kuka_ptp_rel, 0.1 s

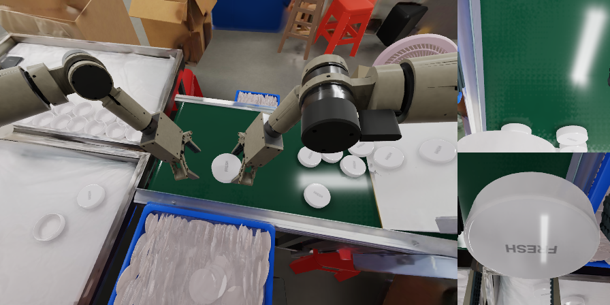R joints 23 99 162 69 95 -51 -12, 527 -16 164, 1 37 -93, -100 1 0, 74. L joints -32 85 11 -58 65 -65 41, 549 90 138, -2 -40 -91, 100 2 -3, 74. Base. Head 0 60. Camera 302 -1 637, 50 0 -87, 0 -100 0

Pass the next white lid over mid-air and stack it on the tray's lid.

R: GRIP(55.6)
L: PTP_REL {A1 -0.65, A2 2.46, A3 0.06, A4 0.93, A5 -0.14, A6 -0.28, A7 -0.90}
L: GRIP(75.3)
